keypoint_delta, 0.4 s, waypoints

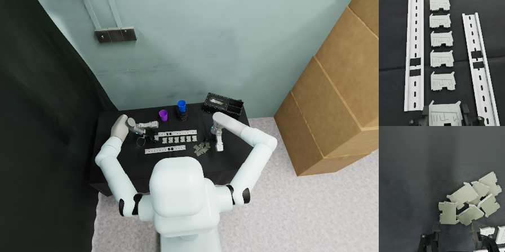R 109 1264 634, -23 97 -8, -96 -24 -14, 46. L -272 1276 680, 57 82 4, 7 0 -100, 47. Camera 1336, -2 85 52, 100 2 0

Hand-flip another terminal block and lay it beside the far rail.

R514504503495501499488493494 L500500500499500511501500489
